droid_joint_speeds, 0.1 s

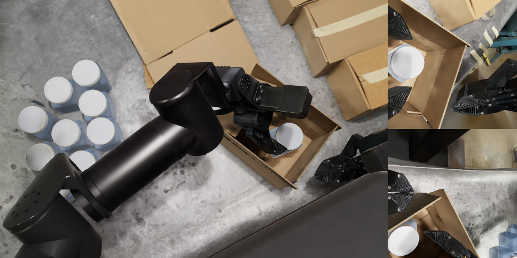R joints 61 -40 -19 -135 16 0 65, 113 -218 169, 0 57 -82, 100 0 0, 0. L joints -42 10 -79 -87 -6 24 -65, 224 -194 139, -41 -49 -77, -77 64 1, 73. Camera 169 43 957, 16 -7 -98, -37 -93 0

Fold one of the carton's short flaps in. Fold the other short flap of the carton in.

[0.00, 0.00, 0.00, 0.00, 0.00, 0.00, 0.00, 1.00, -0.11, 0.11, 0.13, -0.26, 0.09, 0.19, -0.15, 0.38]
